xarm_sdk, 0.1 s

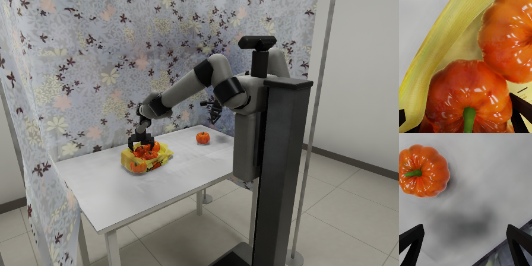R 522 -272 126, 17 17 -97, 71 -71 0, 89. L 554 217 44, 21 -12 -97, -47 -88 0, 87. Camera -634 803 616, 72 -60 -34, -64 -77 0
right.set_servo_cartesian([522.2, -271.8, 126.0, -180.0, -13.9, 45.0])
right.set_gripper_position(842)
left.set_servo_cartesian([553.8, 217.2, 44.2, 179.8, -13.8, -28.0])
left.set_gripper_position(823)

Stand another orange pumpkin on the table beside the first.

right.set_servo_cartesian([522.3, -271.8, 125.9, -180.0, -13.9, 45.0])
right.set_gripper_position(846)
left.set_servo_cartesian([553.8, 216.7, 42.0, 179.9, -14.0, -27.9])
left.set_gripper_position(617)
